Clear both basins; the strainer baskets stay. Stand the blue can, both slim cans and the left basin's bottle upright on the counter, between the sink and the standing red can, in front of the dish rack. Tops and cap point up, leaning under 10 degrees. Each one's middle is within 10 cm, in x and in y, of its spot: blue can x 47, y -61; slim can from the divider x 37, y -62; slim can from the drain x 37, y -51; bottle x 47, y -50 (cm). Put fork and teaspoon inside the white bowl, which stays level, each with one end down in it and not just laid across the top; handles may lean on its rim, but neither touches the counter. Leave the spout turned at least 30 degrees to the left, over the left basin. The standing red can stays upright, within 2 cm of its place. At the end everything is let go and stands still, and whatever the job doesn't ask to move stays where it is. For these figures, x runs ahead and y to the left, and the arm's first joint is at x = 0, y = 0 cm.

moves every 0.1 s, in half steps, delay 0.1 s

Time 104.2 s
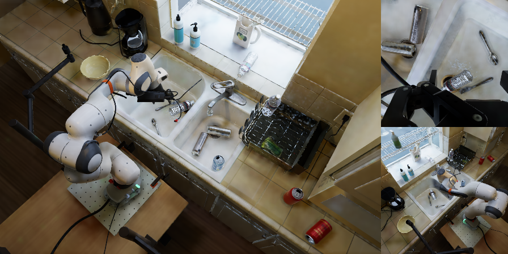C564 R468817439521598493402521504088e399732338

R528530560491450507500e551484559
R528536560491448507500e551488559
R526540559491446507500e552492562
R526544559488446508500e556496564
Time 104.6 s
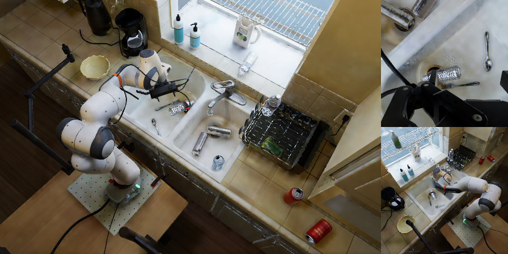C564 R473824451518598493408515464088e410729351

R524550559488446508500e558500567
R524554559490446509500e556506566
R524558559493444507500e552510564
R523560555493446507500e552514564
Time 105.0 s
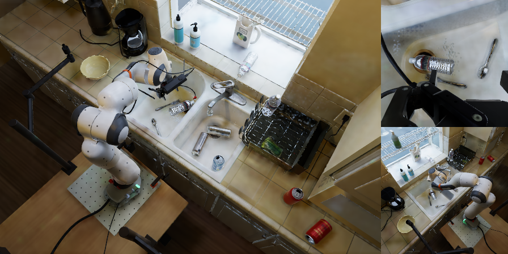C564 R478836463515599493430505429088e421730364

R521564552490446509500e552520566
R519566552492446509500e550524565
R518568550493448507500e548526561
R515570543495450507500e545530556
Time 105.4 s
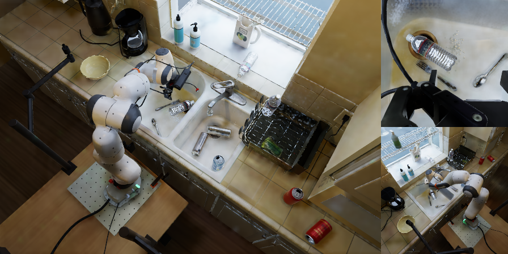C564 R481851473512599492464497407088e431735377

R511572541495452507500e543532554
R512570539495454507500e540534553
R512568535495456507500e536536549
R509566532497458508500e533536546
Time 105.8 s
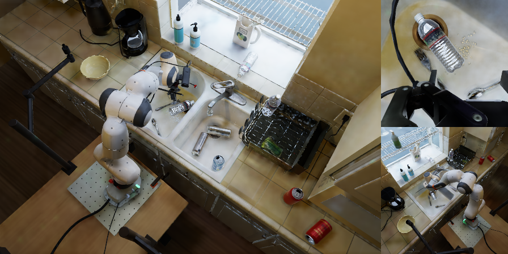C564 R483866481509599491499492400088e439742388

R508562526497462506500e530534540
R506560521497464506500e526534535
R504554521497468506500e525534533
R505550519497472504500e521532530
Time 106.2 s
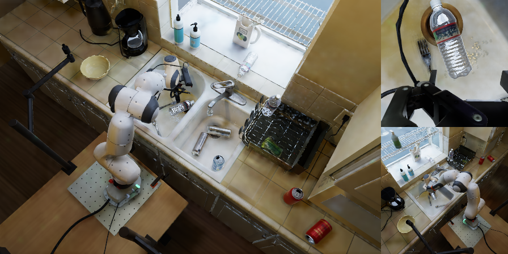C564 R483879485506599491527490404088e445748396

R504544515499476504500e516526523
R500536510499480504500e513522518
R503528509500484502500e510518514
R503520507500488502500e506514511
